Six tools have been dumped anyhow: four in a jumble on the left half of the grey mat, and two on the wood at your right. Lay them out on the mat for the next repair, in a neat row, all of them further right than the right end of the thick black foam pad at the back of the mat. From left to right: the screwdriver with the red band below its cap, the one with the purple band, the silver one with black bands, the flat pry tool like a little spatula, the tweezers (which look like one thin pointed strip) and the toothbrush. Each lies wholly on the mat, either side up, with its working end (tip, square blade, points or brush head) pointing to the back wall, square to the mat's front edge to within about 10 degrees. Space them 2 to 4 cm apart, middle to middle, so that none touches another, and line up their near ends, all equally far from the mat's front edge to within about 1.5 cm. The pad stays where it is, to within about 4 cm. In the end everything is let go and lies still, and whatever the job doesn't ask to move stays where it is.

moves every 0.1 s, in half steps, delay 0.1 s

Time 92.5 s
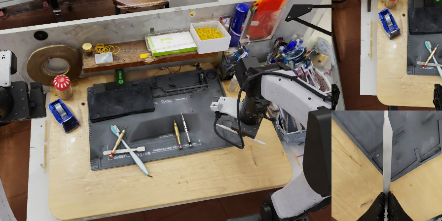C557 R550692353500600499549501587006 L421630334491589546598500519094

R443514537498566500500
R445514535498566500500
R445514533498566500500
R445516531498566498500
R442520529496566498500
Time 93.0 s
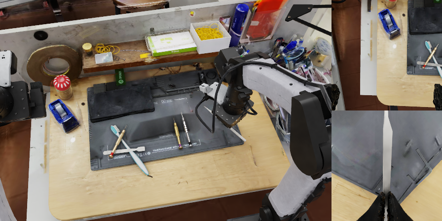C557 R539692361499600501579500562006 L421630334491589546598500519094

R444524529496566498500
R448532527496566498500
R452536524496564498500
R463532517496548498500
R469536515498536498500
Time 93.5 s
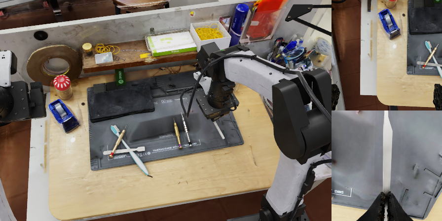C557 R531694366499600499594501534006 L421630334491589546598500519094

R475540512500526498500
R475540512500520498500
R477542514502514498500
R481540516504510500500
R483538516504506500500
